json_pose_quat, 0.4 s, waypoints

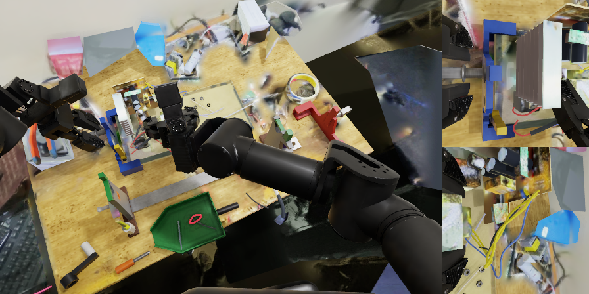R 615 75 59, 75 13 -64, 13 -99 -6, 65. L 590 264 60, 4 -40 -91, -99 -14 2, 31. Camera 157 24 823, 40 -9 -91, -21 -98 0
{"right": {"position": [0.615, 0.075, 0.059], "rotation": [0.052, -0.906, -0.046, -0.418], "gripper": 0.065}, "left": {"position": [0.590, 0.264, 0.060], "rotation": [0.142, 0.740, -0.640, 0.152], "gripper": 0.031}}

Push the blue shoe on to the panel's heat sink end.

{"right": {"gripper": 0.023}, "left": {"position": [0.588, 0.258, 0.043], "rotation": [0.177, 0.732, -0.628, 0.197], "gripper": 0.032}}
